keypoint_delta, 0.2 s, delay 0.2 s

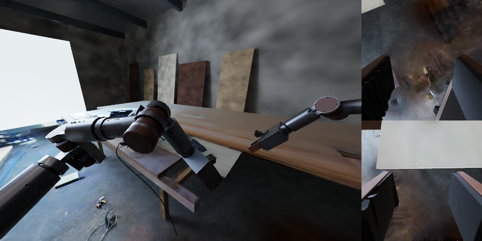R 337 294 515, -48 77 43, 66 -1 75, 40. L 87 300 327, 49 84 23, 42 0 -91, 44. Base. Camera 437, -1 29 96, 100 2 0

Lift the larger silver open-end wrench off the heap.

R500500500503500503497500497 L500500500498500504502500496 B518508506
